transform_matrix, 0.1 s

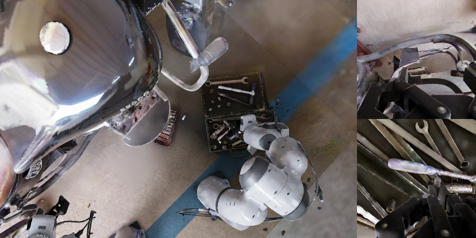R 246 -504 50, 33 8 -94, -34 94 -4, 14. L 348 323 367, 47 1 -88, -2 100 0, 88. Camera 314 -201 1399, 8 -6 -100, -50 -87 1
right matrix: -0.882 -0.340 0.327 0.246 -0.335 0.939 0.076 -0.504 -0.333 -0.043 -0.942 0.050; gripper: 0.014
left matrix: -0.883 -0.021 0.469 0.348 -0.021 1.000 0.006 0.323 -0.469 -0.004 -0.883 0.367; gripper: 0.088

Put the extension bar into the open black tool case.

right matrix: -0.920 -0.180 0.349 0.214 -0.192 0.981 -0.001 -0.542 -0.342 -0.068 -0.937 0.061; gripper: 0.000
left gripper: 0.089
